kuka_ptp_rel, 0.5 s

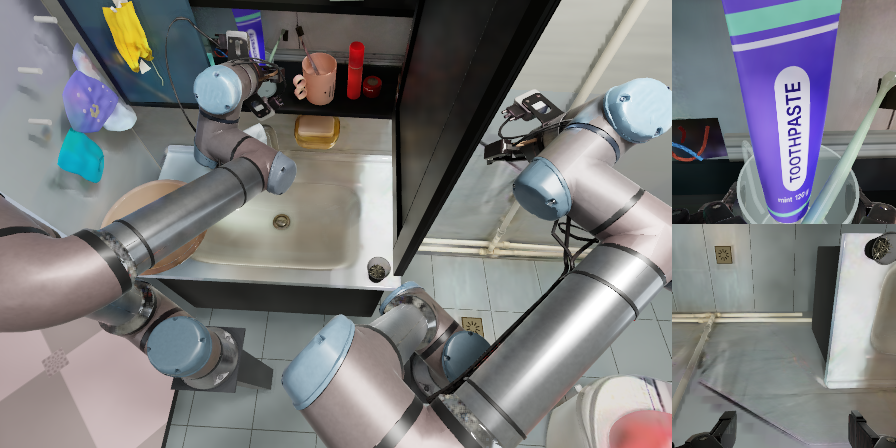R joints 45 -126 110 -93 -70 -40, 375 -367 419, 45 2 -89, 2 100 3, 88. L joints 59 -92 114 -168 -66 165, 643 202 395, 85 -3 -53, -3 -100 -1, 79. Camera -97 -14 994, 46 0 -89, 5 -100 2

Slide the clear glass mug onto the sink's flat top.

L: PTP_REL {A1 -6.57, A2 -9.46, A3 7.64, A4 3.81, A5 5.32, A6 -4.31}
L: GRIP(38.3)
